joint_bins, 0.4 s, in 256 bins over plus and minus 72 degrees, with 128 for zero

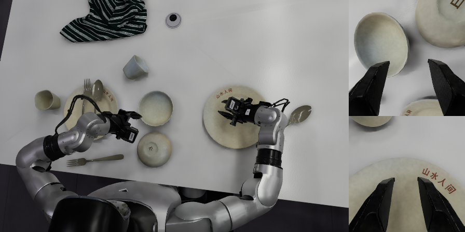R joints -20 -55 18 30 24 -2 73, 300 -202 48, 30 74 -60, 93 -37 1, 27. L joints -49 57 -57 -35 1 36 -64, 239 57 83, 14 -38 -91, -82 47 -32, 44. Camera 145 -202 850, 15 18 -97, 4 -98 -18

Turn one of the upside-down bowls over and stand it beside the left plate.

128 128 128 128 128 128 128 87 129 121 123 134 133 127 131 146
